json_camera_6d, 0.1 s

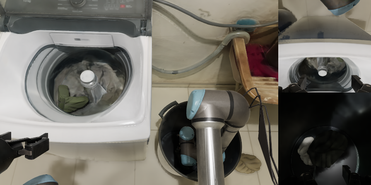R 304 366 1305, 16 49 86, -51 79 -35, 56. L -278 111 493, 1 -8 100, -100 -3 1, 88. Camera 1575, 0 -41 -91
{"right": {"position": [0.304, 0.366, 1.305], "rotation": [0.848, 0.378, -0.372, -0.506, 0.786, -0.355], "gripper": 0.056}, "left": {"position": [-0.278, 0.111, 0.493], "rotation": [-0.032, 0.996, 0.077, -0.999, -0.032, 0.005], "gripper": 0.088}}

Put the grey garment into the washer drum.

{"right": {"position": [0.311, 0.380, 1.331], "rotation": [0.842, 0.343, -0.417, -0.500, 0.787, -0.362], "gripper": 0.057}, "left": {"position": [-0.278, 0.111, 0.493], "rotation": [-0.032, 0.997, 0.076, -0.999, -0.033, 0.005], "gripper": 0.088}}
